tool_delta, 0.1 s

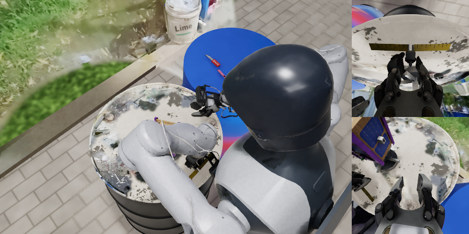R 78 1082 686, -85 53 -5, -5 2 100, 36. L 73 1161 476, -7 100 4, -65 -2 -76, 27. Camera 1192, 0 86 52, 100 0 0

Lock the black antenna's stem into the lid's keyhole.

R500500500 L491499445506504497473
